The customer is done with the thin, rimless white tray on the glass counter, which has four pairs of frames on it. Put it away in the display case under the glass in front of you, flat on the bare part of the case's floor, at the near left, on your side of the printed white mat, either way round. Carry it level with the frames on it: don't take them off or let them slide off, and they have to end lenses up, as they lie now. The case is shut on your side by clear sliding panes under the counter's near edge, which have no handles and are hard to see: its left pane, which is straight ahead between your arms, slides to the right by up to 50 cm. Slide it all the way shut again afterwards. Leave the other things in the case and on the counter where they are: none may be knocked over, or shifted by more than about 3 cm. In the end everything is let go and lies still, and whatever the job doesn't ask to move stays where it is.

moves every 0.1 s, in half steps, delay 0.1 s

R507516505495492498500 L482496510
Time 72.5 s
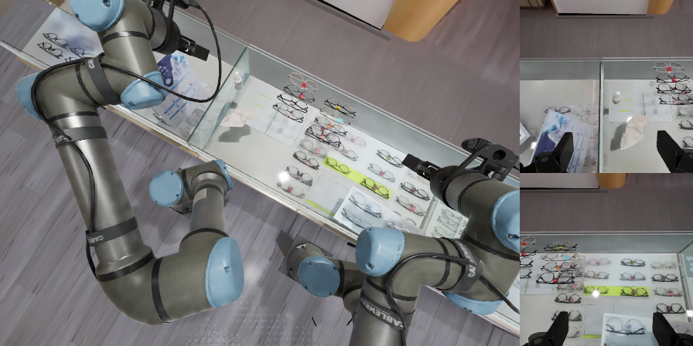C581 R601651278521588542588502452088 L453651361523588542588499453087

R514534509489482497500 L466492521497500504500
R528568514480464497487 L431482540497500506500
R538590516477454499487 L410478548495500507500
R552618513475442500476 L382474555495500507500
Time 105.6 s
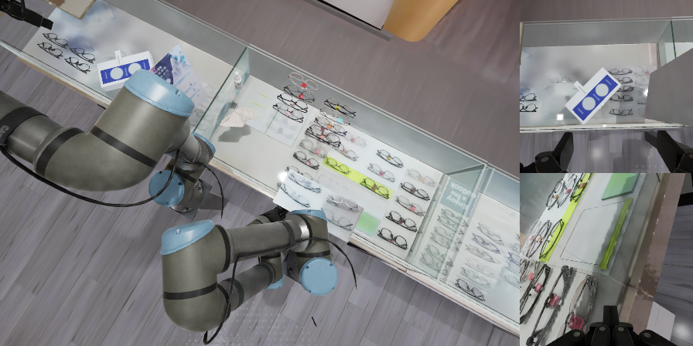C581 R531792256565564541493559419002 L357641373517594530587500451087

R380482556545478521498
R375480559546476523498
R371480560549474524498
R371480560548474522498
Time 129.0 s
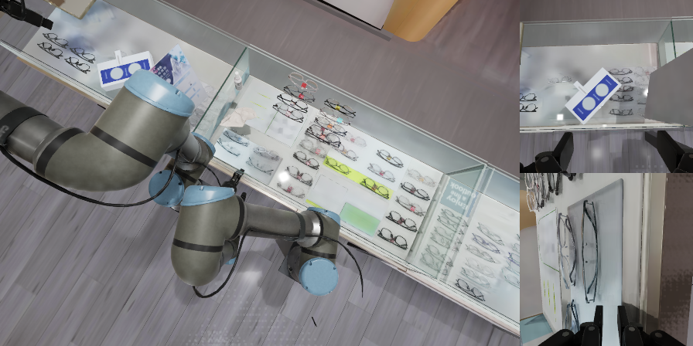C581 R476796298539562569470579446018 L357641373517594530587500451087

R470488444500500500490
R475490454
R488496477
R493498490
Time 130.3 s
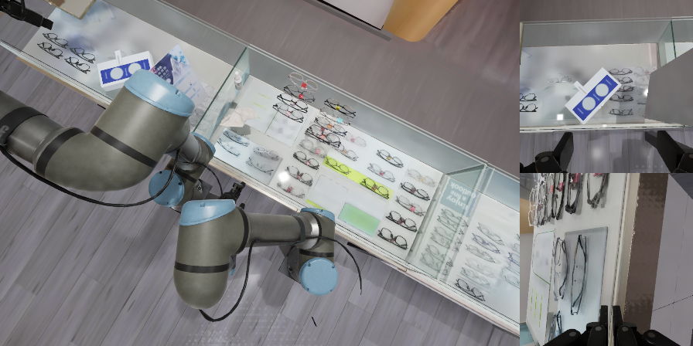C581 R481794282548565559479573436008 L357641373517594530587500451087

R573496458470504473495
R578496455471504475494
R584496453470504473500
R601496448475504479500
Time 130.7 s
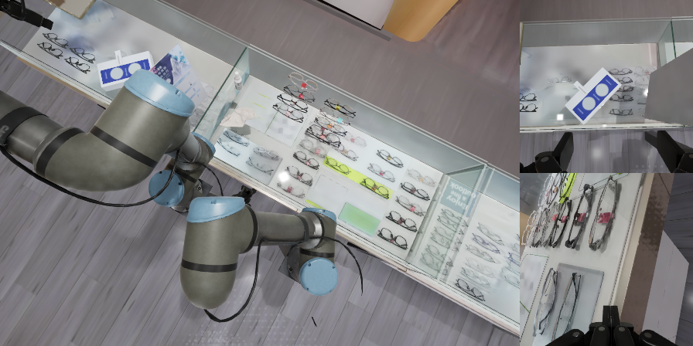C581 R496793273562566543489561422002 L357641373517594530587500451087

R617496443480504484500
R630496441491502491500
R629498444495500496500
R621498451
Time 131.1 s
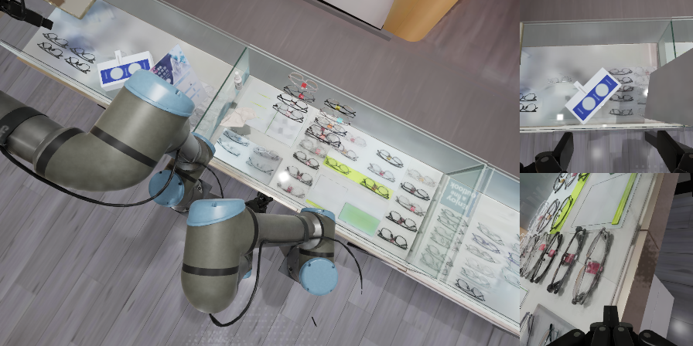C581 R516792264567565536492555417002 L357641373517594530587500451087

R611500454
R583500464
R563500473
R530500488
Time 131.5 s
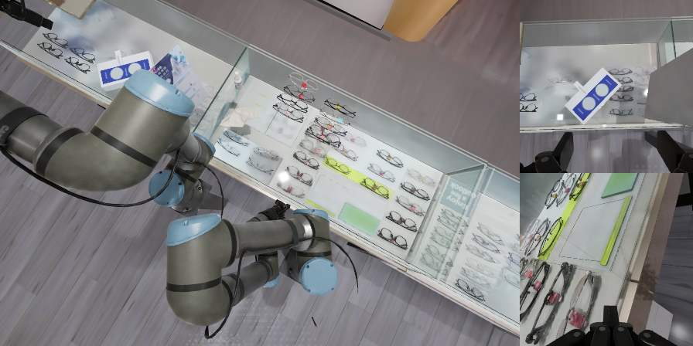C581 R534792257567565536492555417002 L357641373517594530587500451087

R517498498
R504500503
R504500503
R504500503
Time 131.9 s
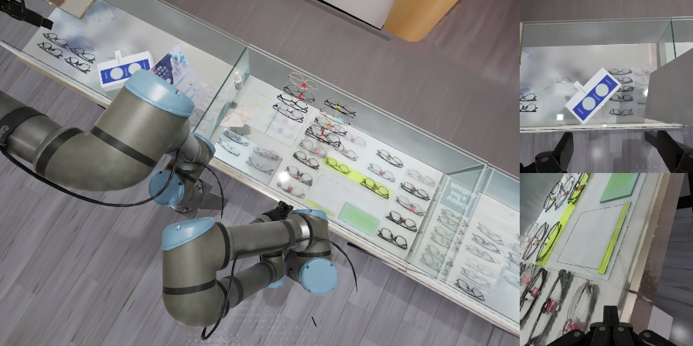C581 R536792256567565536492555417002 L357641373517594530587500451087

R505500504
R504498503
hold
hold
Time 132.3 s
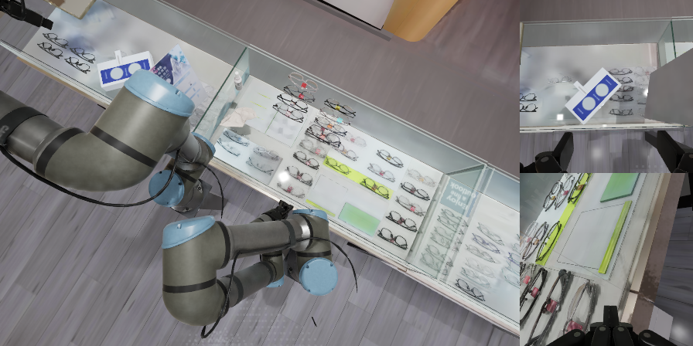C581 R537792256567565536492555417002 L357641373517594530587500451087

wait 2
R501500502
R497500504
R483500511
R471500518
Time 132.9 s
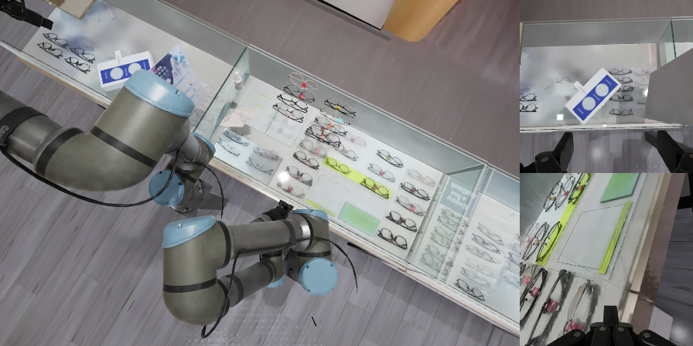C581 R536792256567565536492554416001 L357641373517594530587500451087

R452500528
R441500534
R432500542
R432500542
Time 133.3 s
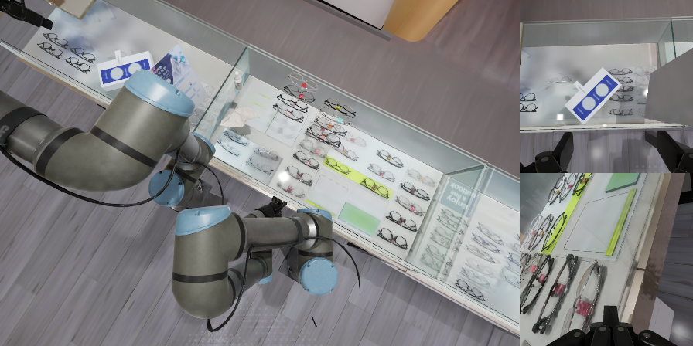C581 R526792262567565536492554416001 L357641373517594530587500451087

R430498542
R430498542
R430498542
R430500542
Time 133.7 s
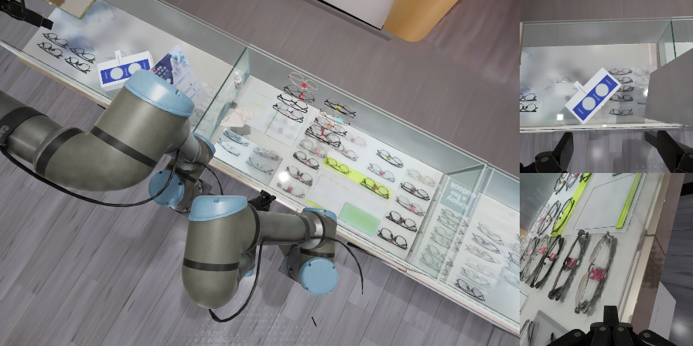C581 R513792269567565536492554416001 L357641373517594530587500451087

R432498542
R433498541
R446498534
R456500528
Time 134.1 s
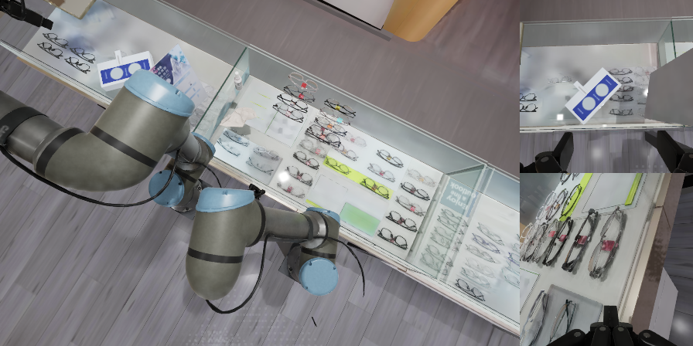C581 R502792275567565536492554416001 L357641373517594530587500451087

R477500517
R488500511
R496500500
R495500496
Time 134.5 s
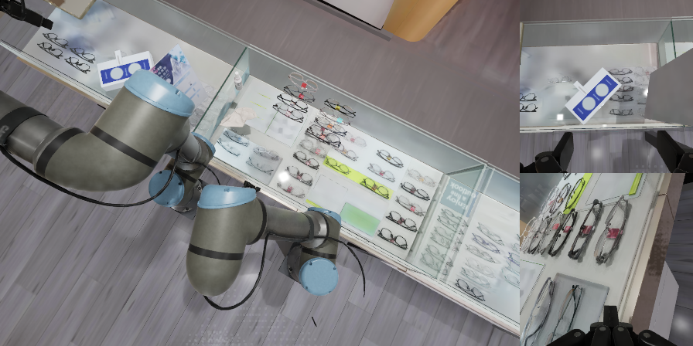C581 R497792278567565536492554416001 L357641373517594530587500451087

R514502483
R531502474
R568502457
R586500444
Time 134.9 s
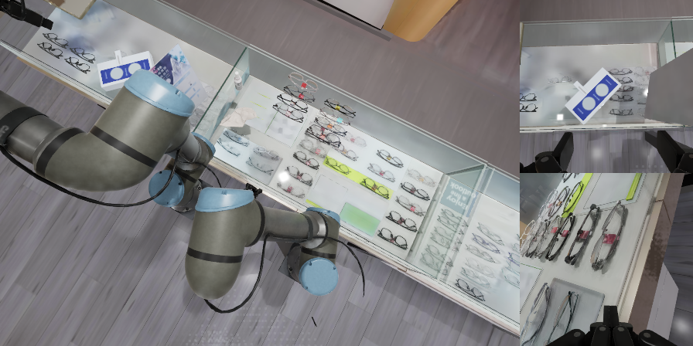C581 R501792274567564536493555417002 L357641373517594530587500451087

R608500435
R612500435
R615500440
R614500445
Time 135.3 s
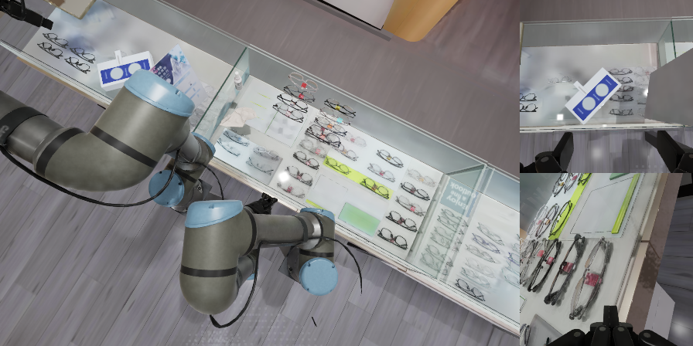C581 R523792262567565536492555417002 L357641373517594530587500451087

R589500459
R567500468
R532502487
R517500498
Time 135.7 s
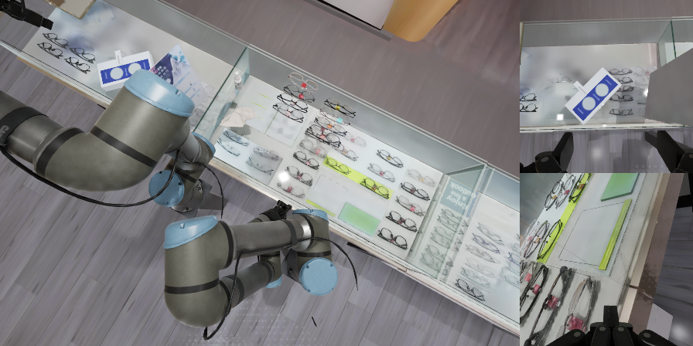C581 R537792256567565536493555417002 L357641373517594530587500451087

R503502505
hold
hold
hold
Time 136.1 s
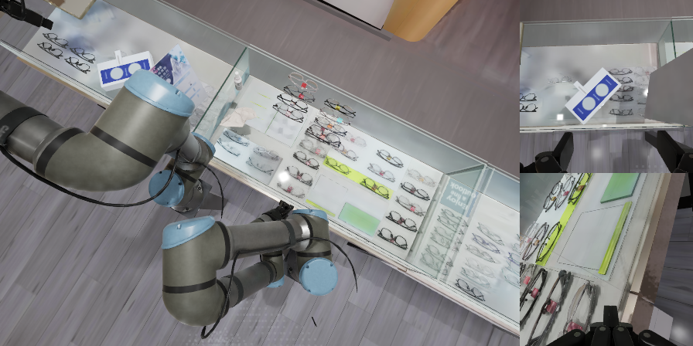C581 R537792256567565536492555417001 L357641373517594530587500451087

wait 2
R497500504
R496500505
R482500512
R471500518
R452500528
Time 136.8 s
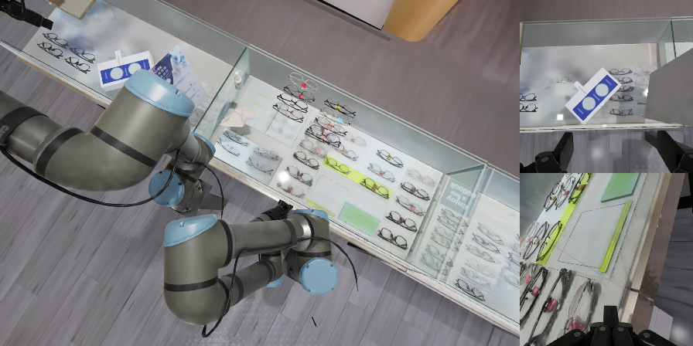C581 R535792257567565536492554416001 L357641373517594530587500451087

R443500533
R432500542
R430500542
R430498542
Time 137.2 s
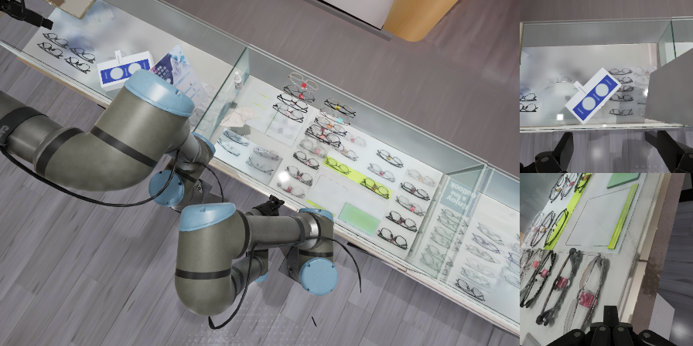C581 R523793264567565536492554416001 L357641373517594530587500451087

R430498542
R430498542
R430500542
R433498541
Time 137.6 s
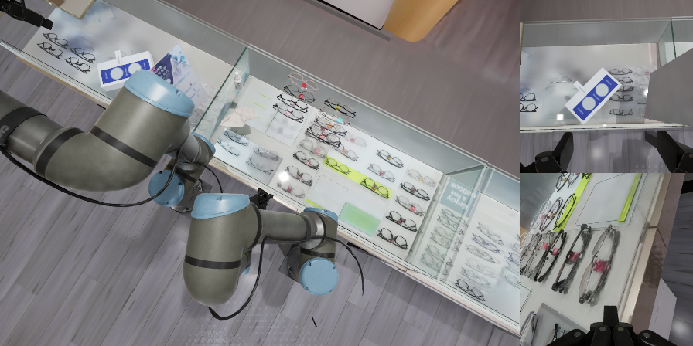C581 R511792270567565536492554416001 L357641373517594530587500451087

R433498541
R446498534
R456500528
R477500517
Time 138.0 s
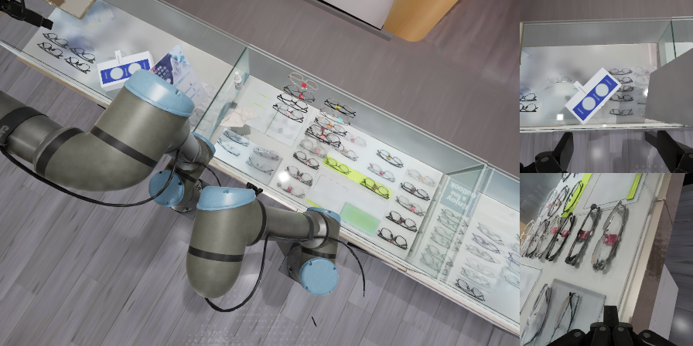C581 R500792276567565536492554416001 L357641373517594530587500451087

R486500512
R496500500
R495500496
R514502483
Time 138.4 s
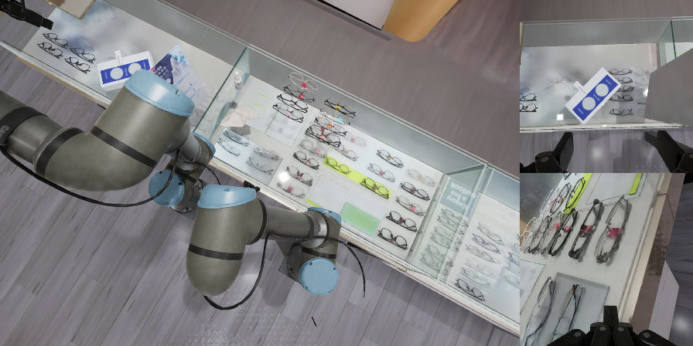C581 R497792278567565536492555417001 L357641373517594530587500451087

R532502476
R568502457
R588500444
R610500434
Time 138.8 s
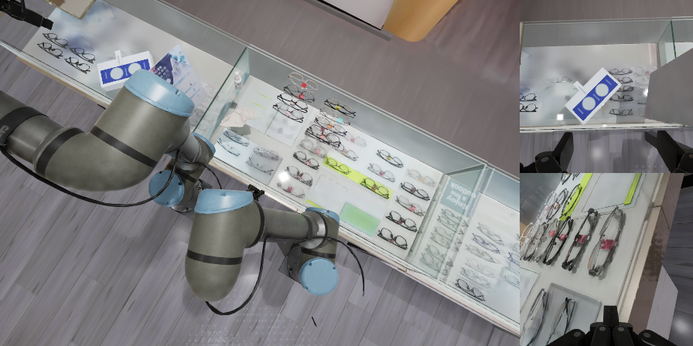C581 R505792272567564536493555417002 L357641373517594530587500451087

R612500435
R615500440
R613500444
R589500459
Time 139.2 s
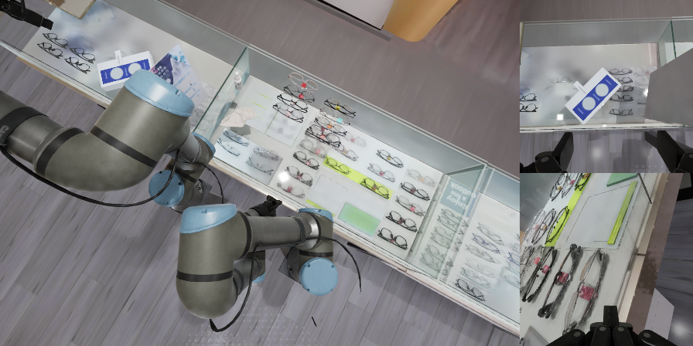C581 R528792259567565536492555417002 L357641373517594530587500451087

R565500469
R532502487
R517500498
R503502505
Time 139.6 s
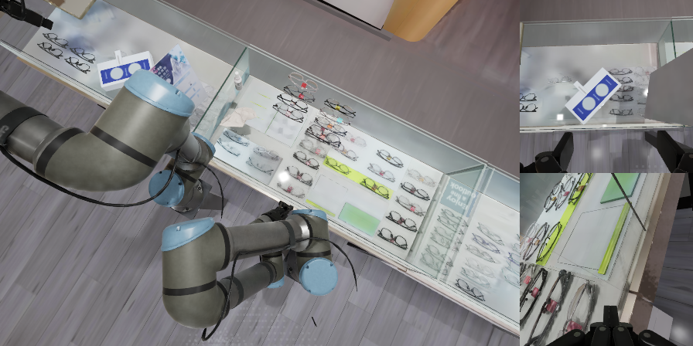C581 R537792256567565536492555417002 L357641373517594530587500451087

R502500504
hold
hold
hold
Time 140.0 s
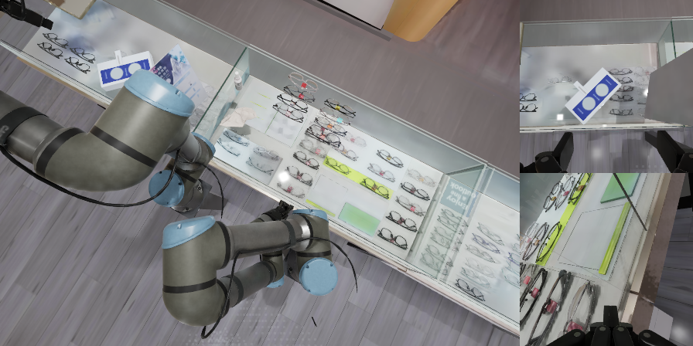C581 R537792256567565536492555417001 L357641373517594530587500451087

hold
R499500503
R496500505
R483500511
R469500519
R450500529
R440500537
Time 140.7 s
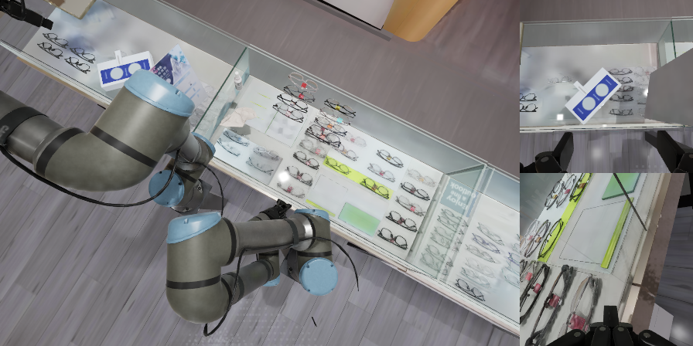C581 R532792259567565536492554416001 L357641373517594530587500451087

R433500541
R433500541
R446498534
R454498529
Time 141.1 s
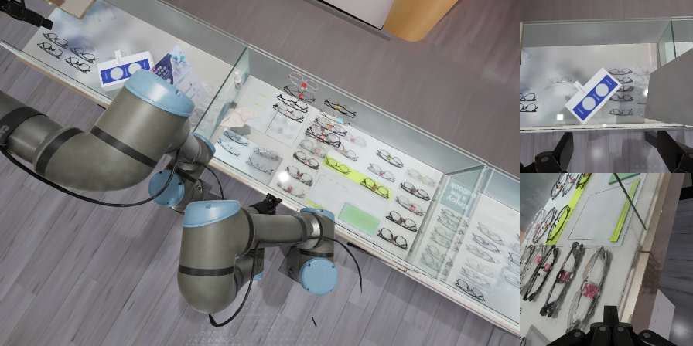C581 R520792265567565536492554416001 L357641373517594530587500451087

R476498518
R486500512
R497500504
R497500504
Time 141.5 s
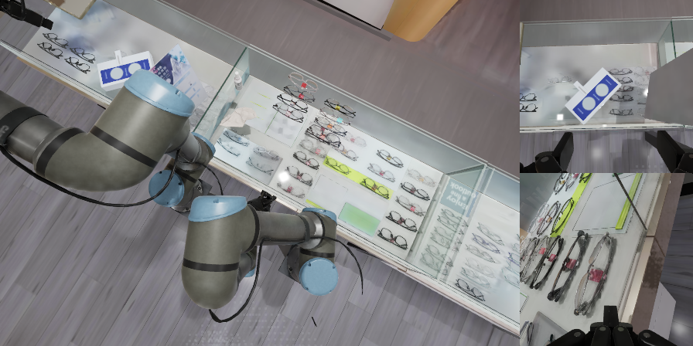C581 R516792267567565536492554416001 L357641373517594530587500451087

R501498502
R502498504
R502500504
R501500502
hold
R501500502
R500500504
R497500506
R490500507
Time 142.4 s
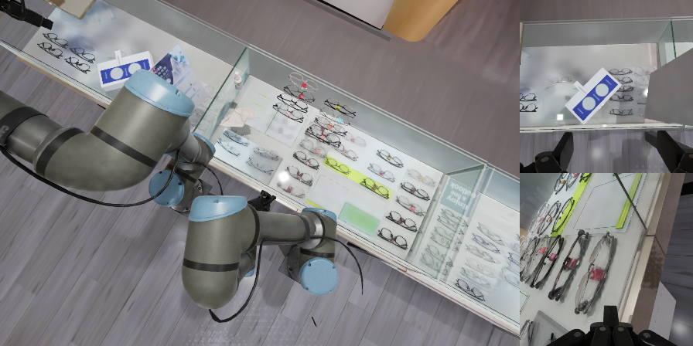C581 R516792267567565536492554416001 L357641373517594530587500451087

R489498508
R490498510
R493500508
R495500507
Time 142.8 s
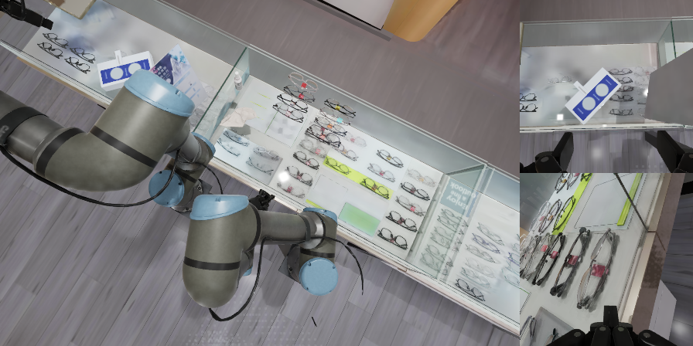C581 R514792268567565536492554416001 L357641373517594530587500451087

R496500500
R495500496
R495500496
R498500496
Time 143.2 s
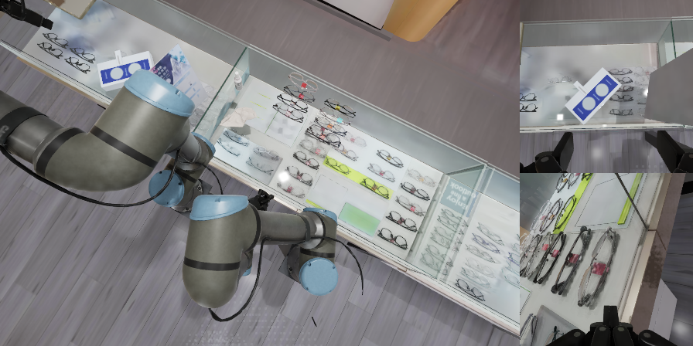C581 R514792268567565536493555417002 L357641373517594530587500451087

hold
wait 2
R492498489
R485496476
R472490461500500500537
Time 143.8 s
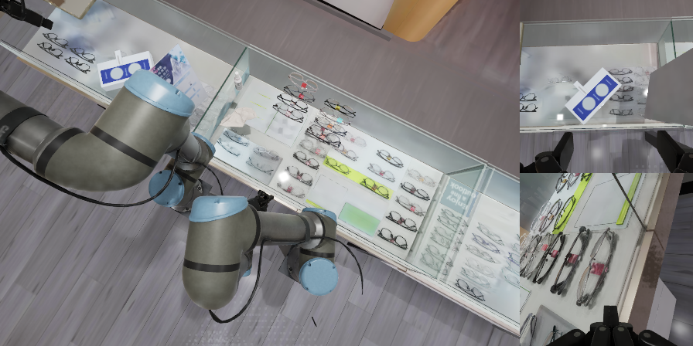C581 R513792266567564536493555417002 L357641373517594530587500451087

R461488453500500500537
R461486457501500502540
R469490467501500502540
R483494482498500501531
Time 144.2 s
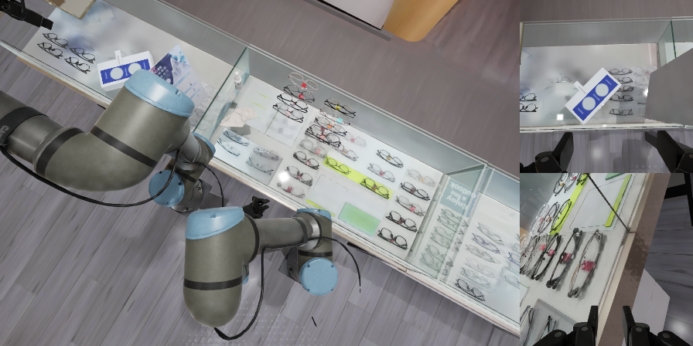C581 R507789259567565537492555417042 L357641373517594530587500451087

R491498491498500501518
R497500499500500500505
hold
hold
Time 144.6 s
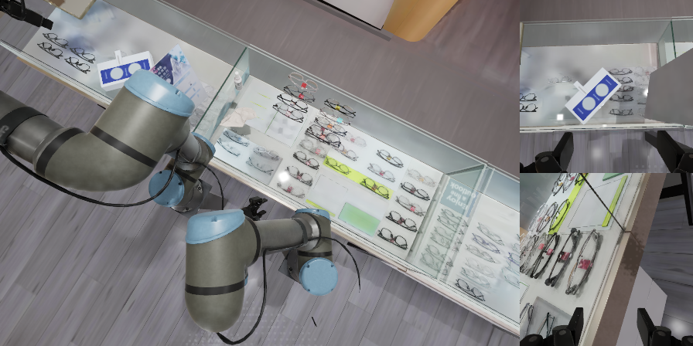C581 R506789258567565536492555417060 L357641373517594530587500451087

hold
hold
hold
hold
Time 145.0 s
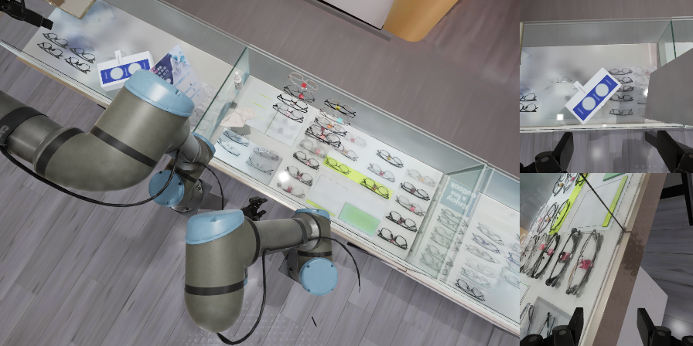C581 R506789258567565536492555417060 L357641373517594530587500451087

hold
hold
hold
hold
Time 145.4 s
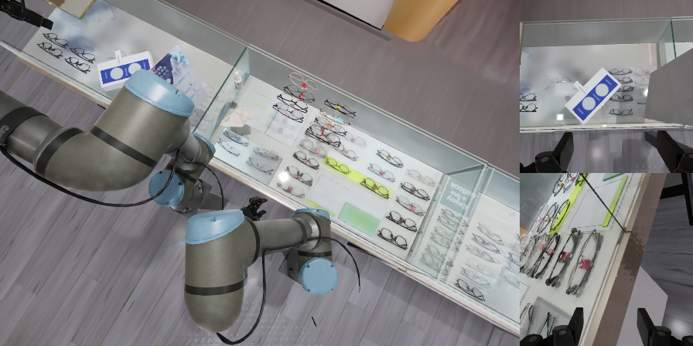C581 R506789258567565536492555417060 L357641373517594530587500451087

hold
hold
hold
hold
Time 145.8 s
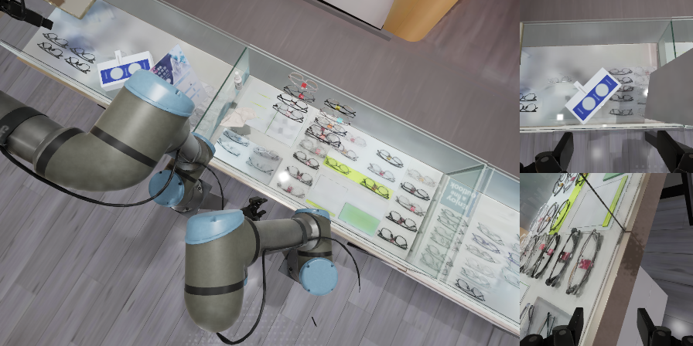C581 R506789258567565536492555417060 L357641373517594530587500451087

done
